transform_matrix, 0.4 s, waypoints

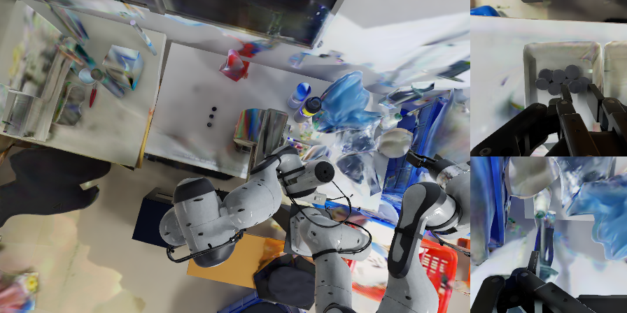R 341 -473 374, 49 0 -87, 0 100 1, 88. L 208 -137 98, -3 0 -100, 0 100 0, 23. Camera 145 144 1326, 8 1 -100, 18 -98 0
right matrix: -0.871 0.000 0.491 0.341 0.002 1.000 0.004 -0.473 -0.491 0.005 -0.871 0.374; gripper: 0.088
left matrix: -1.000 0.002 -0.027 0.208 0.002 1.000 0.000 -0.137 0.027 0.000 -1.000 0.098; gripper: 0.023

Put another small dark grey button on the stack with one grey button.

left matrix: -1.000 0.002 -0.026 0.208 0.002 1.000 -0.003 -0.139 0.026 -0.003 -1.000 0.077; gripper: 0.022
